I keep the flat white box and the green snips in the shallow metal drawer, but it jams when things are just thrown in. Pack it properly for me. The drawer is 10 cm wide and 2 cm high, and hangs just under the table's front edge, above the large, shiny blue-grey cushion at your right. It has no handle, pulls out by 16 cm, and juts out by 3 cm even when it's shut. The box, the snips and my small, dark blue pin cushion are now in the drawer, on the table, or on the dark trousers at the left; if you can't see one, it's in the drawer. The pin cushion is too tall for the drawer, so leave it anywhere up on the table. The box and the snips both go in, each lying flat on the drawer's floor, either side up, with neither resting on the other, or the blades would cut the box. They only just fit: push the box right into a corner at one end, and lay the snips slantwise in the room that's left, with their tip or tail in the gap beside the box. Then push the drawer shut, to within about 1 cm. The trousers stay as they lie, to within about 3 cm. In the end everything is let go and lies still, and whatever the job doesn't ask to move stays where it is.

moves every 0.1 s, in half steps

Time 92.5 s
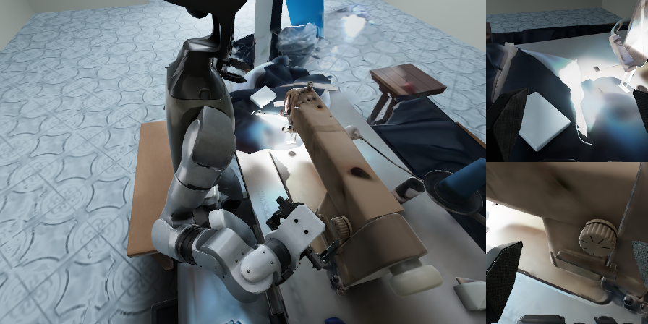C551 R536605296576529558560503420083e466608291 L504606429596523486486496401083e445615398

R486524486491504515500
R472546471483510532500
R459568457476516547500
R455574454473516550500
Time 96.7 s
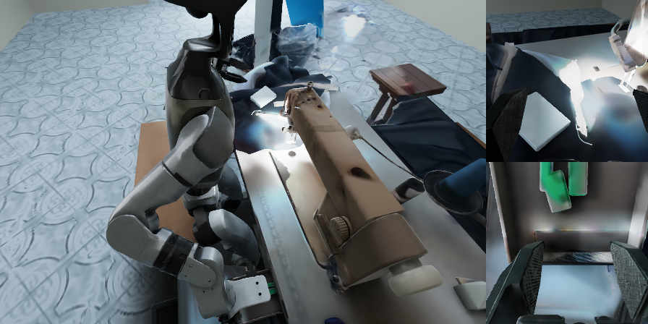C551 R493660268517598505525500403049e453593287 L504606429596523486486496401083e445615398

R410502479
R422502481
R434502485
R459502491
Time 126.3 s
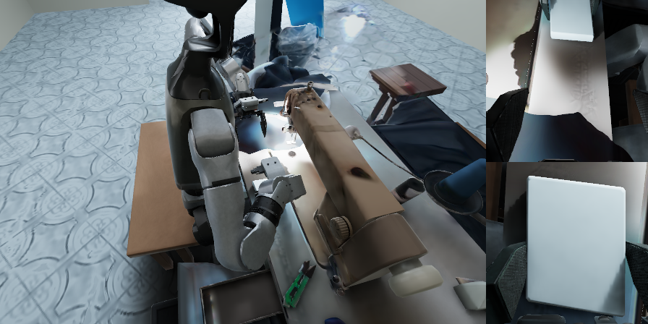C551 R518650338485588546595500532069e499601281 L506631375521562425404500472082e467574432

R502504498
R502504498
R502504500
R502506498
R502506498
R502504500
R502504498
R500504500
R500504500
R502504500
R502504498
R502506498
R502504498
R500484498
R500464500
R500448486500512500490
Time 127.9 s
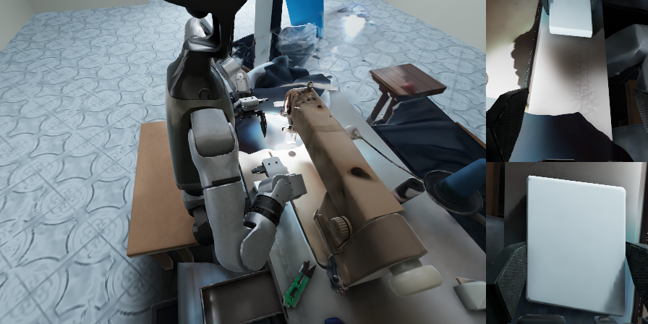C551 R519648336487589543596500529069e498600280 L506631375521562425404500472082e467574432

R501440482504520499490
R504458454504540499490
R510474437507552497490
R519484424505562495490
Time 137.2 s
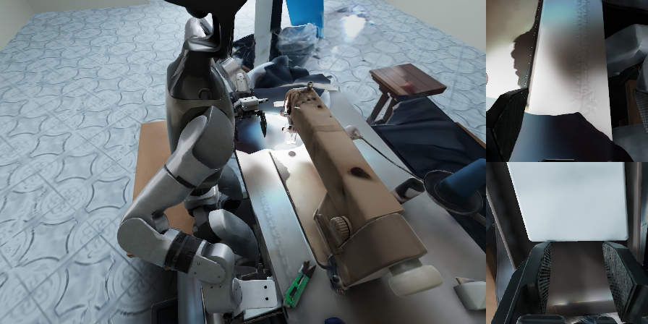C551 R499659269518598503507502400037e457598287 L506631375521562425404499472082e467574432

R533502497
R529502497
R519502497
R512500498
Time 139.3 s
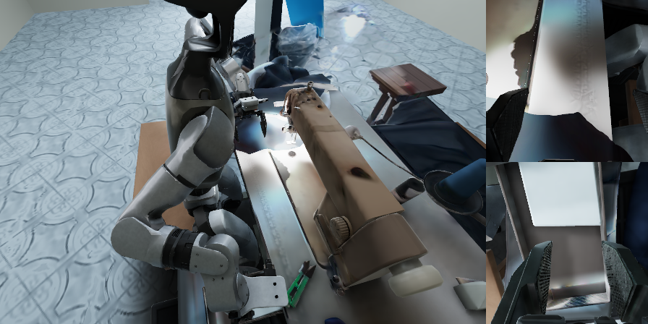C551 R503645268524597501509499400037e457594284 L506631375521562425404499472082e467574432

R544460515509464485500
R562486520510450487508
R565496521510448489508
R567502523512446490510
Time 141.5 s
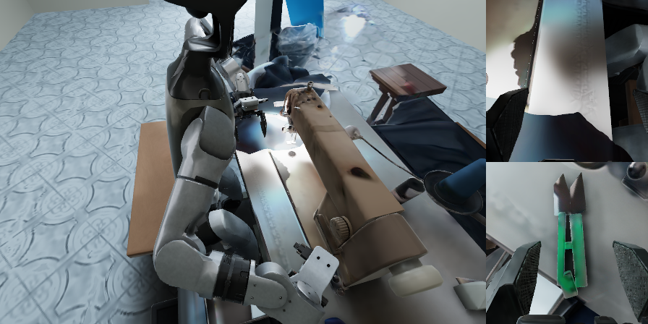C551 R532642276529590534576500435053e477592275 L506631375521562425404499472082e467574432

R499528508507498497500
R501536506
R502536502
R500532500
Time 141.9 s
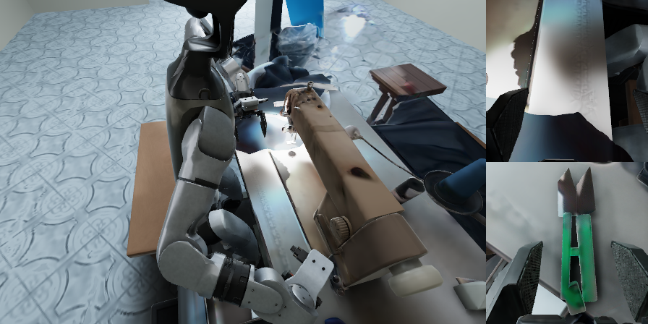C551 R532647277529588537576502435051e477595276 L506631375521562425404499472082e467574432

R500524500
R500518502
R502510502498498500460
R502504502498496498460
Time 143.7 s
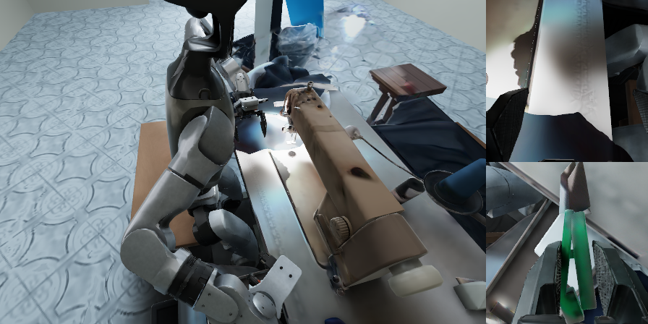C551 R512644273527589537577503436022e463590279 L506631375521562425404499472082e467574432

R377492472500492490490
R368502466497492493490
R409526475497494495490e479494515
R448548483e506510501
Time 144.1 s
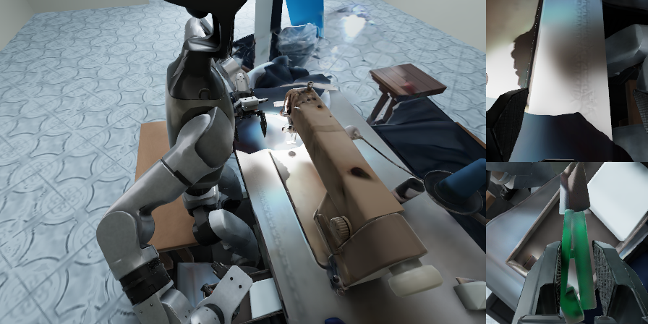C551 R493647269529588538579501438022e455589284 L506631375521562425404499472082e467574432

R479552492
R487546496
R489524494
R491510494
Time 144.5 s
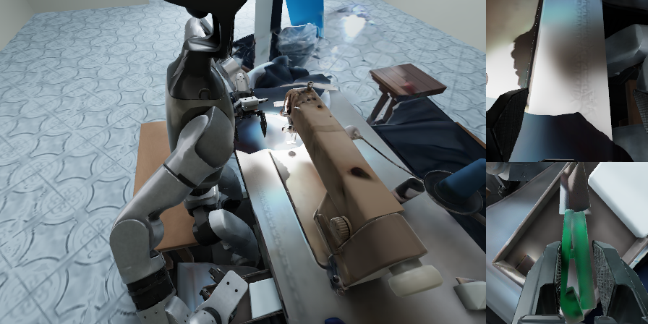C551 R492654269528588538579501439022e457593283 L506631375521562425404499472082e467574432

R492500497
R496498497
R496496497
R496496497
R496496497
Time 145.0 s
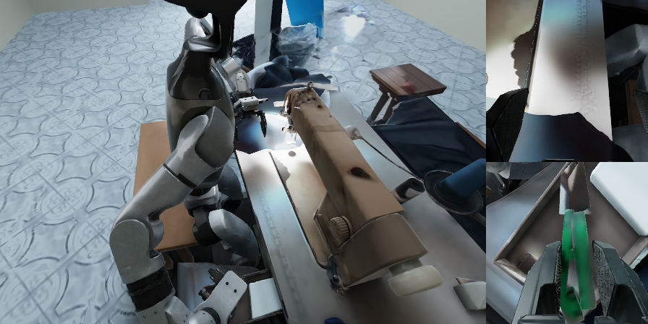C551 R491654268528588538579501439022e457593283 L506631375521562425404499472082e467574432

R496498497
hold
hold
hold
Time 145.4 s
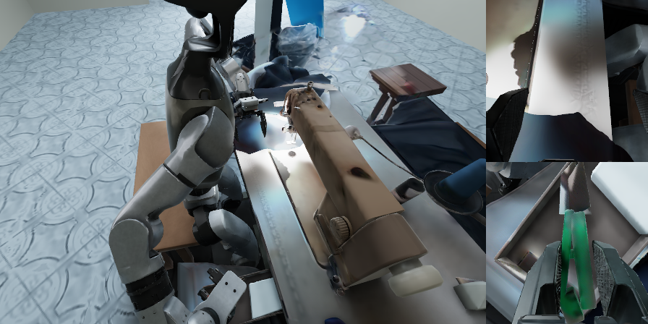C551 R491654268528588538579501439022e457592283 L506631375521562425404499472082e467574432

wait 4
R502502498500498500490
R505504497
R505514497
R504524501
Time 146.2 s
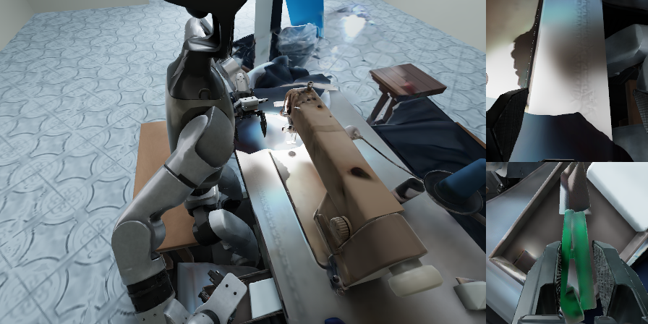C551 R492655267529588538579500439022e458593283 L506631375521562425404499472082e467574432

R500528502
R496528501
R496520501
R498516502
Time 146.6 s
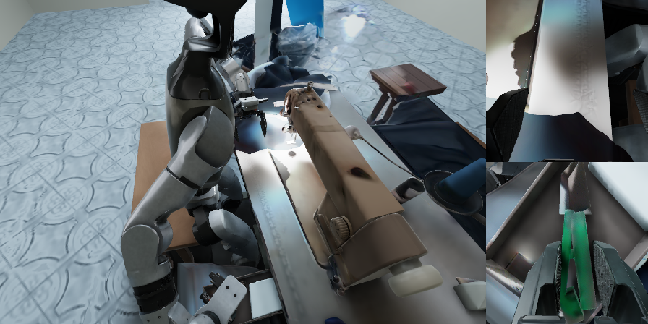C551 R492659267529588538579500438022e460596283 L506631375521562425404499472082e467574432

R500510502500494502519
R500506502500494502519
R499504504500496502514
R499504504
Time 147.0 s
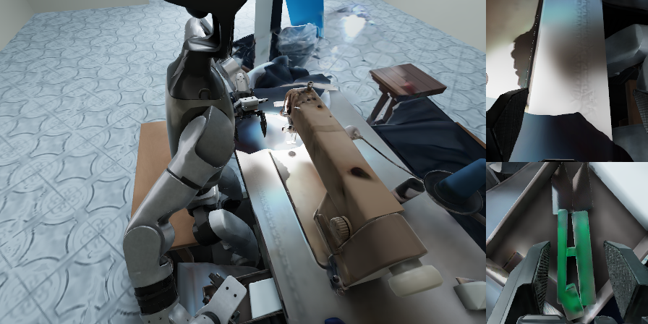C551 R492659267529588538579500439040e461596283 L506631375521562425404499472082e467574432

R499504504
R497504504
R499504504
hold
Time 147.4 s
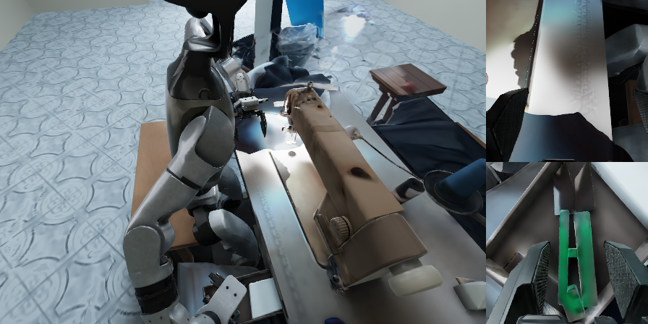C551 R491660268528588538580501440040e461596283 L506631375521562425404499472082e467574432

hold
hold
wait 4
R496472499
R492444497
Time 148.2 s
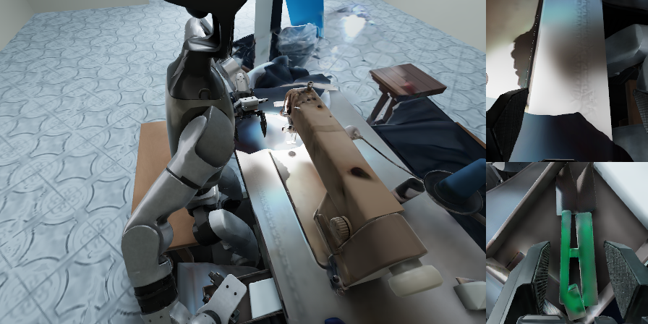C551 R491658268527589538580501440040e459595283 L506631375521562425404499472082e467574432

R452448486495522503482
R416468478491542507482
R407488476489546508480
R425492475487538506489
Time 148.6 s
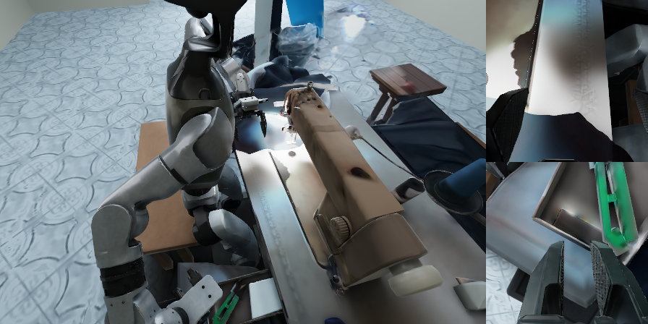C551 R477653265528592528567503425016e451589288 L506631375521562425404499472082e467574432

R462524484491522503490
R484554489495510503495
R505546497
R512520504
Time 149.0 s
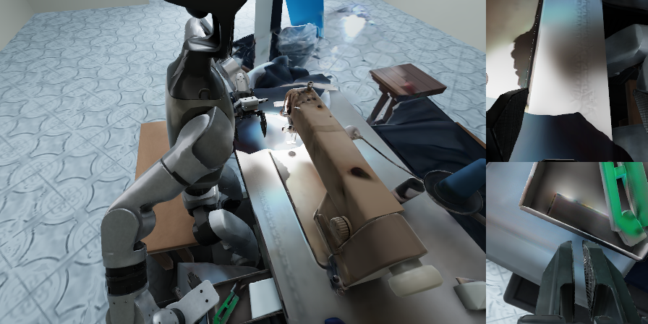C551 R476660264530592524562501421007e452593288 L506631375521562425404499472082e467574432

R517502505
R527498509
R547498512
R562498516
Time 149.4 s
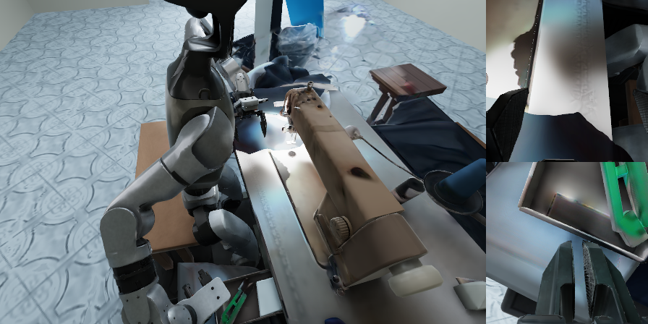C551 R482660266528593524561502421006e452593289 L506631375521562425404499472082e467574432

R582498522
R595498524
R601498525
R599498525
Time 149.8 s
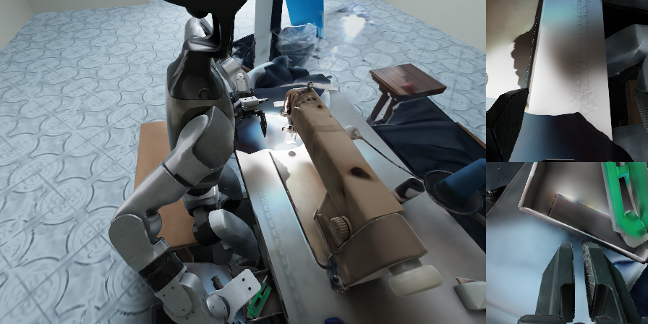C551 R498660270529593524561502421006e455595287 L506631375521562425404499472082e467574432

R584498520
R568496515
R551496512
R545496509
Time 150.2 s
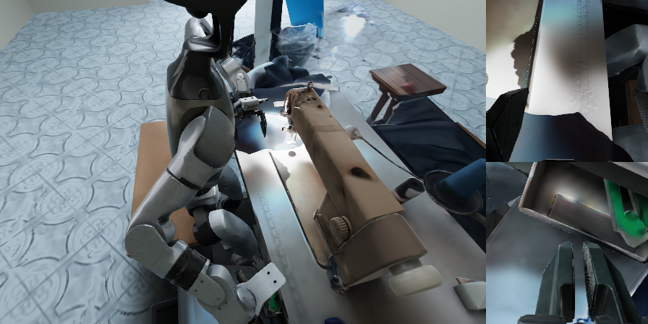C551 R509660273528593524561502420006e460599285 L506631375521562425404499472082e467574432

R529498507
R518498503
R508496501
R508496499
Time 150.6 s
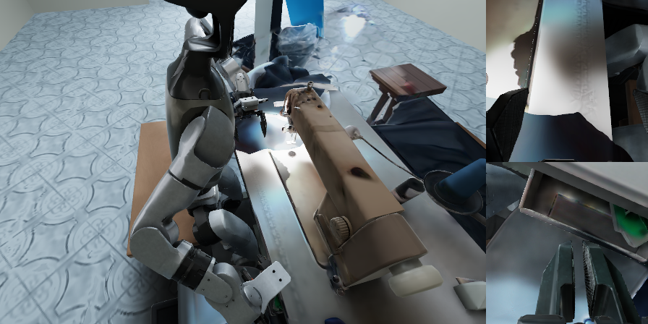C551 R511660274528593524560503420006e462599284 L506631375521562425404499472082e467574432

R508496499
R508496499
R508496501
R506496501
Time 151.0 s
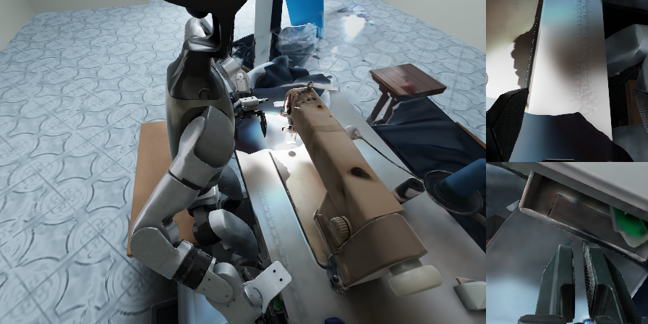C551 R511660274528593524561502421006e462599284 L506631375521562425404499472082e467574432

R506498501
R504498499
R504498499
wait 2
R488490496
R473480493
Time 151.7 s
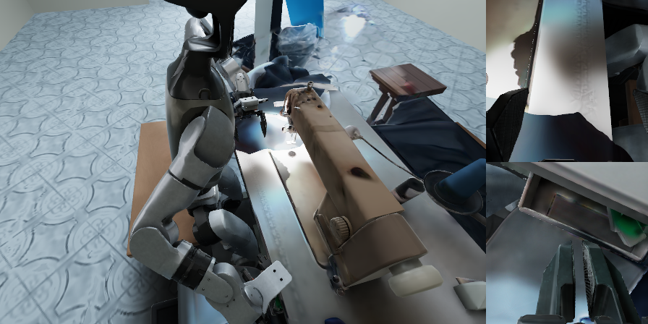C551 R511659273529593523562500421006e461598284 L506631375521562425404499472082e467574432

R472442495503502496540
R478412500509504495540
R491402503509502493540
R495408503509502493540
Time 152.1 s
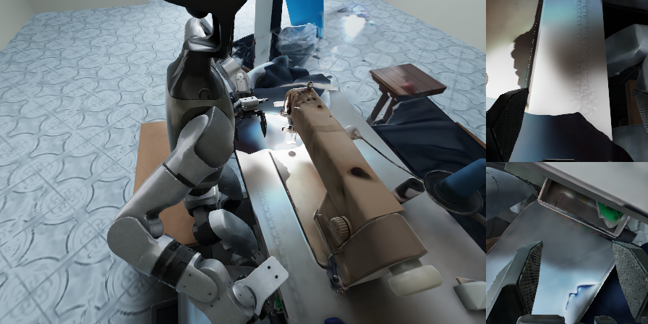C551 R509645272533591525562499422060e456592284 L506631375521562425404499472082e467574432

R493446503507504497531
R492476501506504501514
R490496500504504503500
R488500500503506505500
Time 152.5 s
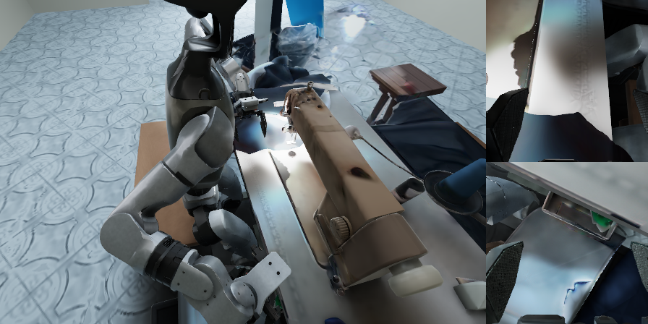C551 R510640272535590526563498422082e455590284 L506631375521562425404499472082e467574432

R488502498503506505500
R488502498503506505500
R490502498
R492502499
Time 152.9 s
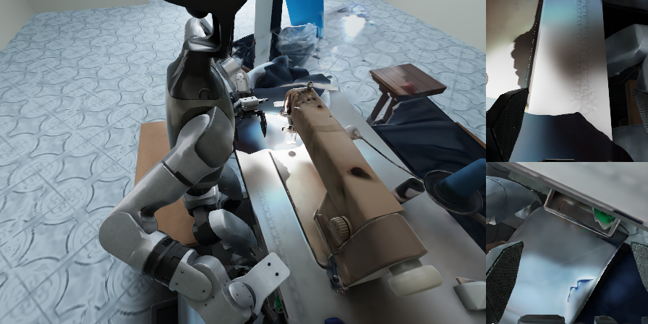C551 R509640272534590526562500421082e455590284 L506631375521562425404499472082e467574432

R494502499
hold
hold
hold
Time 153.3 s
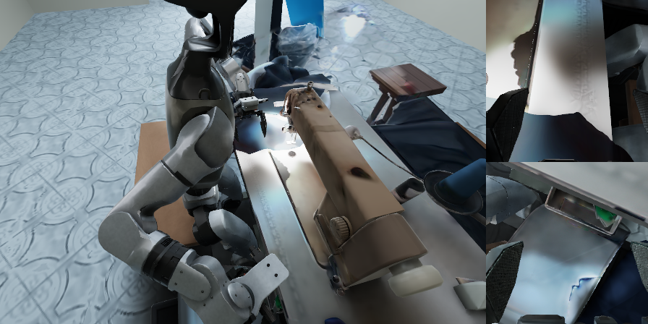C551 R508640272534590526561500421082e455590284 L506631375521562425404499472082e467574432

hold
hold
hold
hold
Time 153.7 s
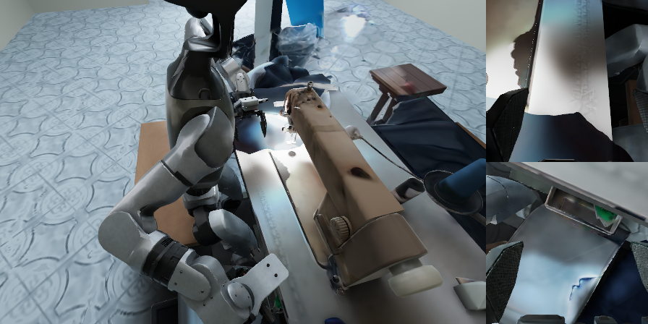C551 R508640272534590526561500421082e455590284 L506631375521562425404499472082e467574432

hold
hold
hold
hold
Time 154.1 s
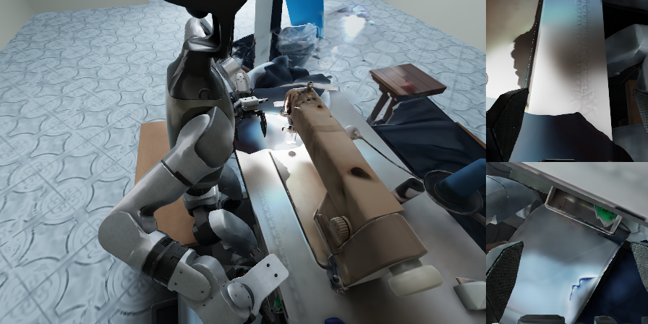C551 R508640272534590526561500421082e455590284 L506631375521562425404499472082e467574432

hold
hold
hold
hold
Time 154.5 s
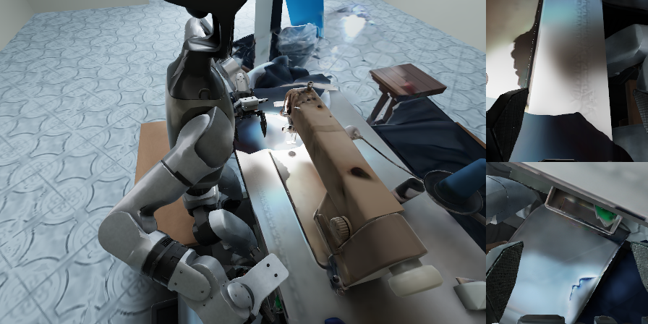C551 R508640272534590526561500421082e455590284 L506631375521562425404499472082e467574432

done
